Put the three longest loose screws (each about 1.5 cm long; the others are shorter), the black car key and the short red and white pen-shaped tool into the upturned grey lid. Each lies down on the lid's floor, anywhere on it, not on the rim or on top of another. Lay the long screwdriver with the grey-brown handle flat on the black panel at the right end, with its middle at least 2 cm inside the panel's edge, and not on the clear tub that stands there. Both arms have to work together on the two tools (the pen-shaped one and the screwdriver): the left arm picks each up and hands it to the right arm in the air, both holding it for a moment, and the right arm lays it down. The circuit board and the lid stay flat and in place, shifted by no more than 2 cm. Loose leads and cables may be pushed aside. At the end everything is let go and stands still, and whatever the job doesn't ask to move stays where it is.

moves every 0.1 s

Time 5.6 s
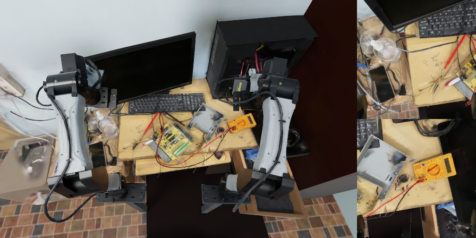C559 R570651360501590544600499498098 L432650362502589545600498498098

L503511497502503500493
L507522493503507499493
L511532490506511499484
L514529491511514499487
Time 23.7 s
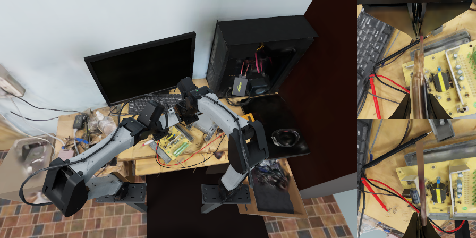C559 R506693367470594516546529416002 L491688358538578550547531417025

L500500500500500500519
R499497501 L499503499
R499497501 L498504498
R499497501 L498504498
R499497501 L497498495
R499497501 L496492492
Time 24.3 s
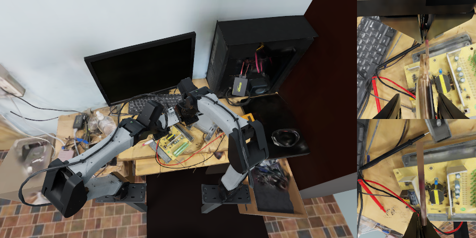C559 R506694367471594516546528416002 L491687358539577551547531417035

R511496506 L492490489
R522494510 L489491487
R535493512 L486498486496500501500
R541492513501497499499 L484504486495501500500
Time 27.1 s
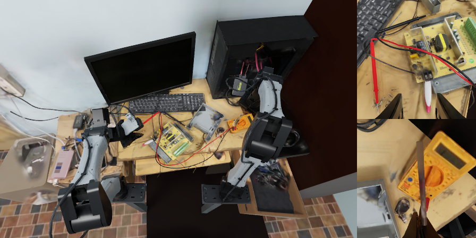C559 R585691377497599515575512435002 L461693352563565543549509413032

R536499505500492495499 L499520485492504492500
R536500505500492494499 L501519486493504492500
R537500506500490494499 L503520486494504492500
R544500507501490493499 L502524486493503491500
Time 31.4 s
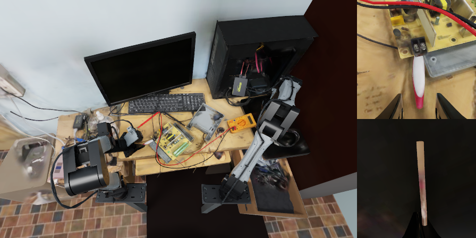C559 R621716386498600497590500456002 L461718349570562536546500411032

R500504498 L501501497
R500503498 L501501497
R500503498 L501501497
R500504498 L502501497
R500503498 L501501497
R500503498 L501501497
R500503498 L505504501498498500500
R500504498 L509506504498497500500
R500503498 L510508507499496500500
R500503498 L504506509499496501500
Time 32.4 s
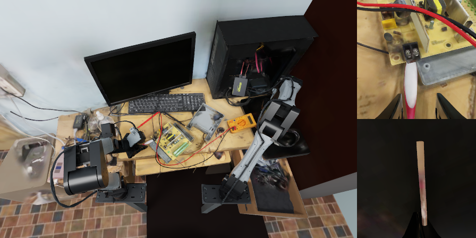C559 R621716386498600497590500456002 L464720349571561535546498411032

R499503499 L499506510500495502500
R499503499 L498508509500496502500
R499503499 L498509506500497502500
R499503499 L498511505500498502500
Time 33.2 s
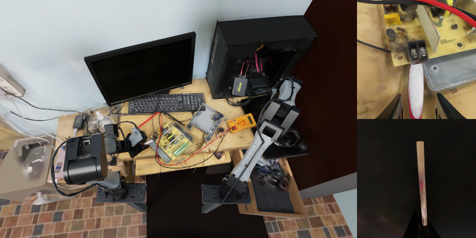C559 R621716385498600496590500456002 L465723351571560537548497412032

L497503503500498503500
L497503503500498503500
R499502499 L497503502500498503500
L497503502
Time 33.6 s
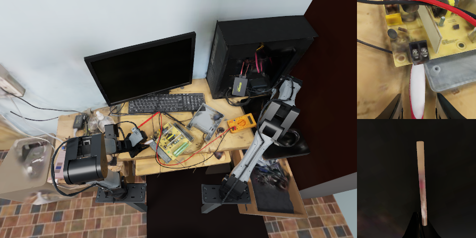C559 R621716385498600496590500456002 L465723351570560538549498413032

L497503502
L497503502
L497503502
L497503501
L497503501
L497503501
L497503502
L497503501
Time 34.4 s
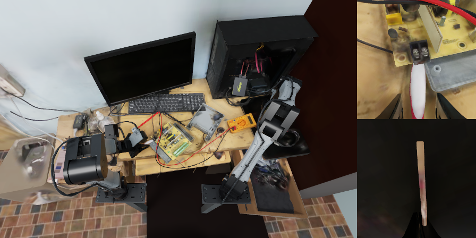C559 R621716385497600496590501456002 L465723351570560538549498413032

L497503501
L497503501
L498503501
L498503501
L497503501
L497503500
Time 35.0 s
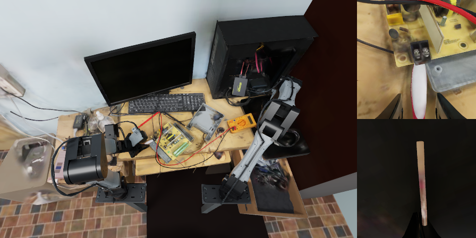C559 R621716385497600496590501456002 L465723351570561538549499413032

L497503500
L498503500
L497503500
L497503500
L497503500
R500500500500500500523 L497504500
R500500500500500500523 L497505500
R500500500500500500516 L498504500499499502468
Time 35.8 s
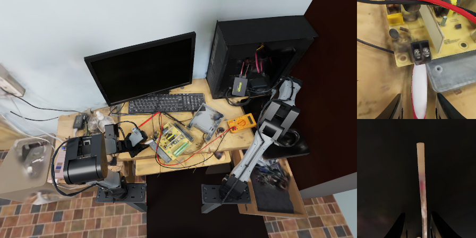C559 R621717385497600496590501456024 L465723352570561539549499413022

L498504500499499502468
L498504499498499501487
L498505499498499501488
L498505499498499501488
L498504498
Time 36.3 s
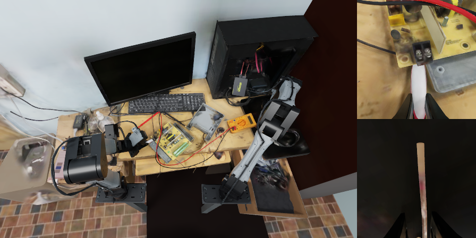C559 R621717385497600496590501456024 L465723352570560539549500413013

R500486499503500498500 L491502494
R499472499507500497500 L485499490
R494460495509502496500 L485494489
R490447493512503494500 L488489491
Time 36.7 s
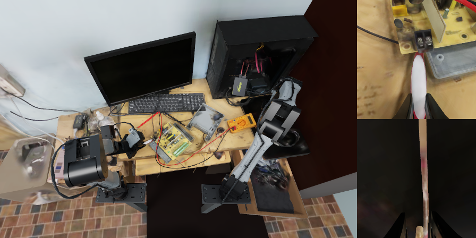C559 R619714382497600496590501456024 L462723350569561539551498414013

R489439494515504492500 L493485493
R492448499514504493500 L495486497
R482448497516506492500 L496476498
R470448493517508492500 L497466498
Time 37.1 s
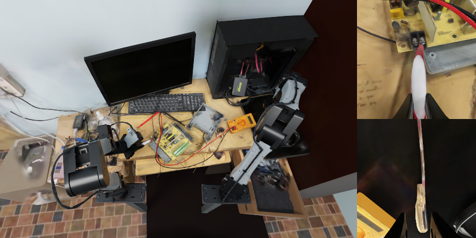C559 R615701377503600505588500453024 L460719348568562538550498413013

R458453491513509497500 L497458501
R456455500510510500500 L499458500
R458466504506511505500 L501463496497501499490
R467481499501509507500 L502473494496501498490
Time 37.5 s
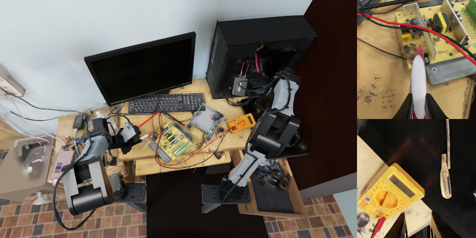C559 R602691376502599511585504447024 L459707350568562539549501413012

R464483496500509508506 L506473496
R460481497501509507506 L510472498498500500490
R452480497501509508500 L512466502
R460480497502508506500 L509471503
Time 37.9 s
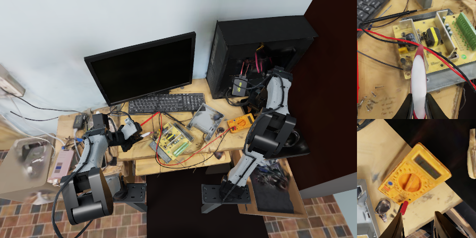C559 R590690376495600508581509442029 L462699349569562538548501412012

R460482494501509507500 L511478506501498502490
R459484493500509508500 L516484506501497504490
R452484493500509509500 L521482509503497506490
R459484494501508508500 L514483512504496505490
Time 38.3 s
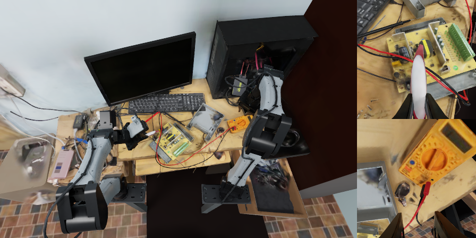C559 R578689374487599506577513437029 L469695348568564536545503411012

R459483494501509508505 L514486517505494505490
R458483494500509508505 L517486520506494506490
R452484493500509509500 L523484522509495507490
R460485494500508508500 L516483522509494506490
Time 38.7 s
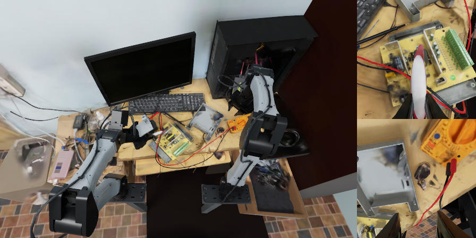C559 R565687374480598504572518433034 L477695349564568535543506410012

R460484493500509508500 L515482525510492505490
R459484494500510508500 L518481527511492505490
R452484492499509509500 L524481527511494506490
R460484493500508508500 L518482526510494504490
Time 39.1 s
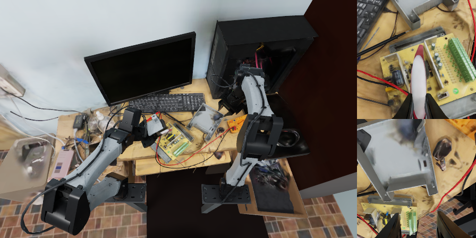C559 R553686372473596502566520428034 L484694351559571538543513411012

R461484494500509509505 L517481527510493504490
R459484494500510509505 L520480527511493504490
R452484493500509510500 L526479527512494505490
R460484496501508509500 L521480525511494503490
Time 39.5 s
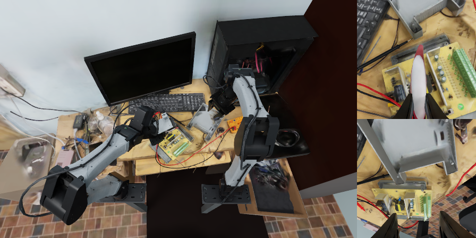C559 R541685370465594500560522423038 L492694354554573542542519411012

R461484497502509509500 L516480525511493502490
R459485498502510510500 L515480524510493501490
R453485496501510511500 L519479523510495501490
R459485498502508510500 L516479521509496500490
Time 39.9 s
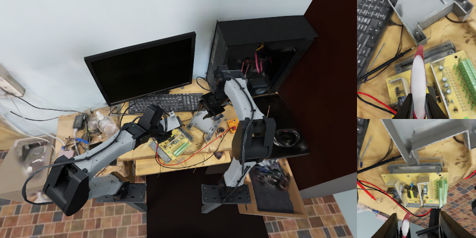C559 R529684368458591499553524419038 L496693357550574545543524413012

R461489497503507508500 L511480519509496499490
R460493495503506506500 L506481517508495498490
R457496492503505506500 L506482515508496498490
R464493495504505505500 L506482514507497498490
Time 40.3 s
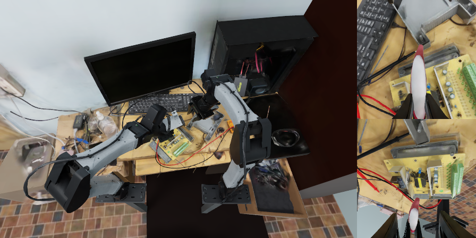C559 R517687365455589498550524417038 L497693358548574547544527414012

R471495498505505504500 L506482514507497497490
R476495500506504504500 L506482513507498497490
R478496499506503503500 L506482512506498497490
R480496500506503503500 L506483512506498497490
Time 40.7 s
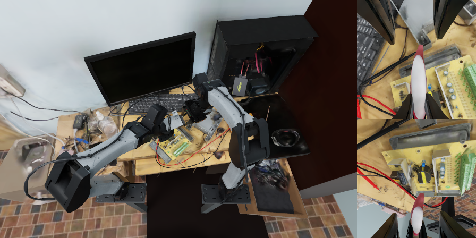C559 R510690363454589498548524416038 L498693358548574548544527414012

R486492502506503502500 L505483512506498497490
R489492504506503502500 L505483512506498497490
R491492504507502502500 L505483512506498497490
R491494503506501501500 L505483512506498497490
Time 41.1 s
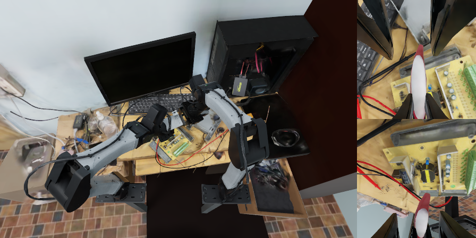C559 R507691363453588499547524415038 L498693358548574548544527414012

R491495502506501501500 L505483512506498497490
R490494503506501501500 L505483512506498497490
R491496503506501501500 L505485510505498497490
R492494504506501501500 L503490507504499498490
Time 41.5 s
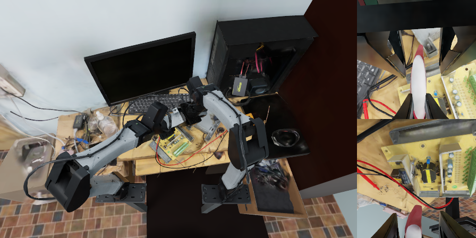C559 R505693363453588499547525415038 L499689361549571552546530416012

R494493504506501501500 L501496503
R496491504505501501500
R497491504505501501500
R497491503505501501500
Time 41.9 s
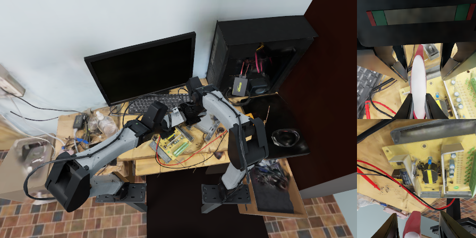C559 R505693363453588500547525415038 L499688361549570552546530417012

R497491503505501501500
R497491503505501501500
R497490503505501501500
R497490503505501501500
R497490503505501501500
R497490503505501501500
R497490503505501501500
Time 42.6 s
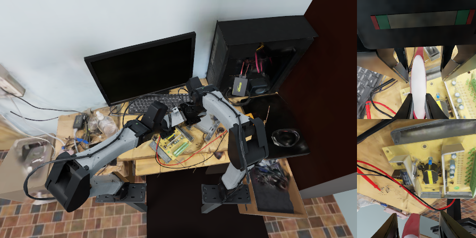C559 R505693363453588500547526415038 L499688361549570553546531417012

R497490503505501501500
R497491502504501501500
R498493502503500500500
R499496501
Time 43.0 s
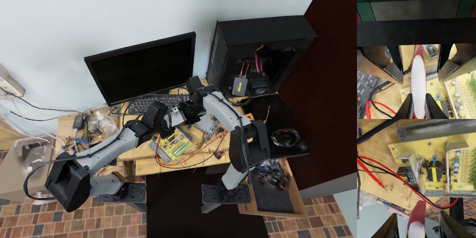C559 R504691364452588504546529416038 L499688361549570553546531417012

R500498501
R500498501
R499498501
R499498501
R499498501
R499498501
R499498501
R500498501
R500498501
R500498501
R500498501
R500498501 L500500500
R500498501501500501462
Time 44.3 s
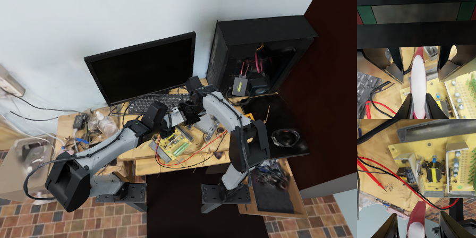C559 R504691364453588504546529416028 L499688361549570553546530417012

R500498501501500501462
R500498501500500501484
R500498500500500500487
R500498500500500500487
R500498500500500500488
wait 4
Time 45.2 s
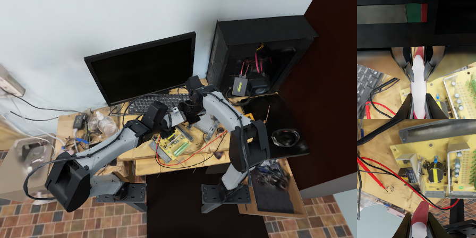C559 R504691364453588505546529416014 L499688361549569553546530417012

hold
L500500499499500500525
L500501499499500500525
L500501499499500500519
hold
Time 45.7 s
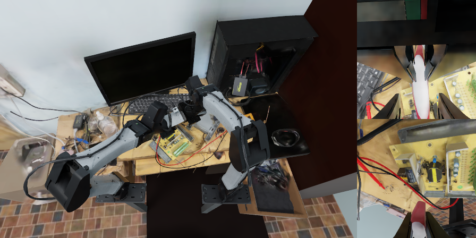C559 R504691364453588504546528416013 L499688362549569553546531417036

hold
hold
L492492492
L485483485
R504500503 L480482485497494499500
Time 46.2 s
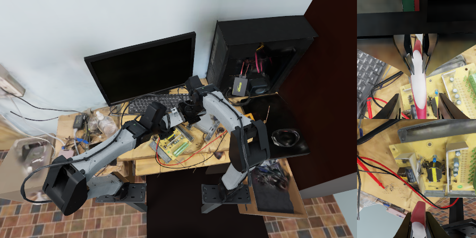C559 R504691364453588504546528416013 L497686359549569553546531417036

R510500505 L479485488494488498500
R515501507 L481495495489481498500
R519501508 L482501500487476497500
R522502509501497498490 L483503502486473496500
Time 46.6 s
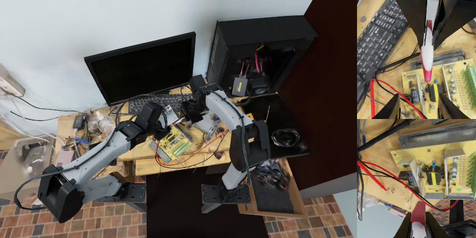C559 R508690365452588505545529416013 L492683357542572555559524423036

R523503509500495496490 L483506503486472496500
R525505509500493494490 L483508505486472496500
R526510508499492493490 L483508505486471495500
R528514507498490491490 L484507505487471495500
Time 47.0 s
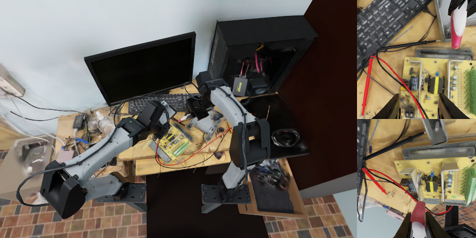C559 R514689369454589504550530418013 L488685358531578554577513438036

R528515507498490489490 L484506505487471495500
R528514507498489488490 L483507505487471496495
R528514506498489487490 L482507505487471496495
R529514506498489487490 L480508505487470496500
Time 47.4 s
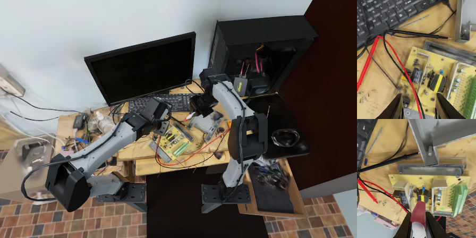C559 R521691372461592502559526423013 L485687360521584551591503458031

R530514506498489487490 L480508504487470496500
R531515505498489487490 L480508504486470496500
R531515506498489487490 L481508503486471497500
R531515505497488486490 L481508502486471497500
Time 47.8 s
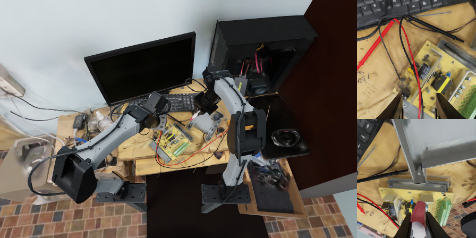C559 R527693375470595499568521429013 L480689362511589544598496483031

R531514506497488486490 L481509501486471497500
R530515505497489486490 L480509501486471497500
R530515504497489487490 L481509500486471497500
R529516503497489487490 L483510499485471497500
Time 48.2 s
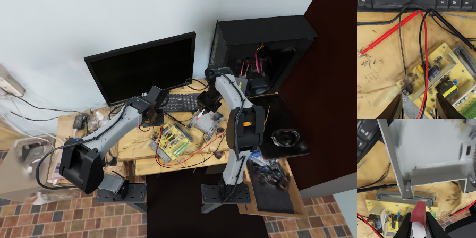C559 R534694377479598497576514436013 L476691364503593536599492510031

R527516504497489487490 L484510497485472497500
R526516504497489486490 L485510497485472496495
R525517505497489486490 L485510496485472496495
R526523505496492489490 L486510495484472496500
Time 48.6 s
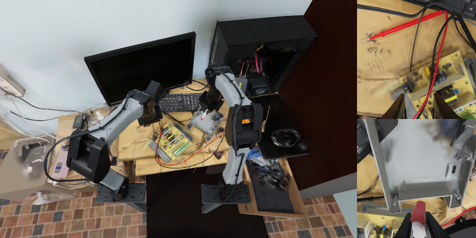C559 R539697379489599496582507444013 L472693365499597525593491536027

R527528506495495493490 L487510495484472496500
R527534507494497495490 L488511494483472497500
R525539508495497496490 L488511493483472497500
R519539506495497497490 L488511492483472497500
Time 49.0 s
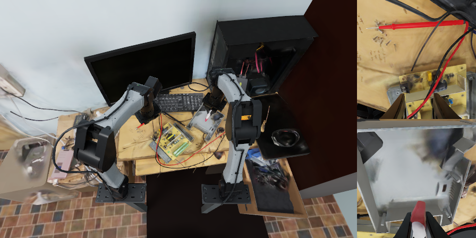C559 R544704382491599493584504445013 L470696367499599513580493560027

R514538503495497498490 L488510491483471496500
R512534501495498498490 L484521493486478498500
R510531499495498498490 L481531495488484499500
R509527497495499498490 L481536496491490500500
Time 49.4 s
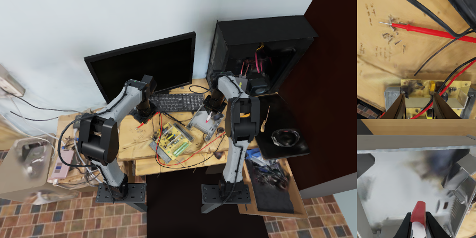C559 R546711384491599492584503446013 L466701368500600504566497575027

R508525496496499498490 L485540495492494500500
R508523495496499498490 L490539496494496500500
R508522494496499498490 L493535498496498500500
R508520494496499498490 L494531498496499500500
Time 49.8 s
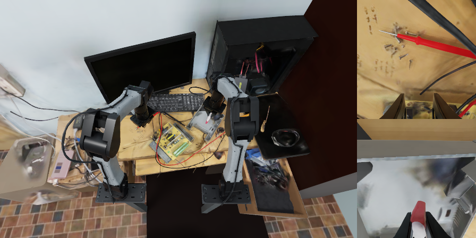C559 R546713384491599493585503447013 L463711368500600501563499577027

R508519494495500498490 L495524498496499500500
R508519494495500498490 L495521497497499500500
R508519493495500498490 L496520495498499500500
R508518493495500498490 L496519493
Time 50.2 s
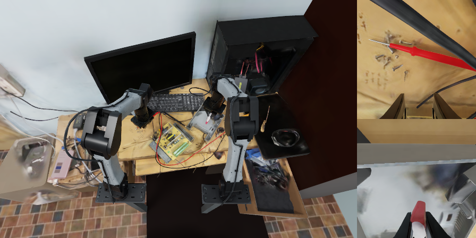C559 R546715385491599493585504447013 L463715370501600503563497577027

R507518493495500498490 L496518493497499501500
R507517493495500498490 L496516495498499501500
R508518492495500498490 L496518494
R508518491495500498490 L496517493497499501500
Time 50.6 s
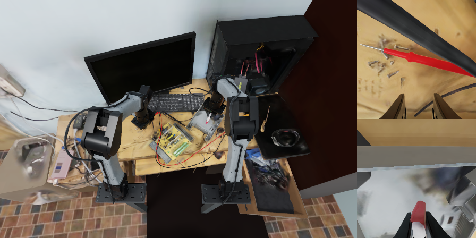C559 R546716385491599493585504447013 L463718371502600506563494577027

R508517491495500498490 L495514492496499501500
R507515492495500498490 L495512491495499501500
R507514493495500498490 L495510490495499501500
R507514493495500498490 L495510489494499501500
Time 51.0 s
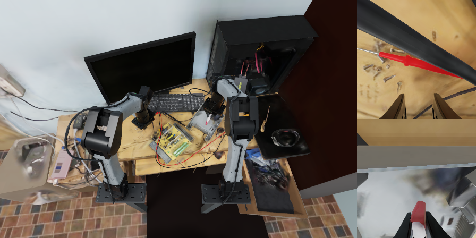C559 R546716385491599493585504447013 L463719371502600508563492577027

R507514493495500498490 L495510488494499501500
R507514493495500498490 L495509488494499501500
R507514493495500498490 L495509488493499502500
R507514493495500498490 L495509488493499502500
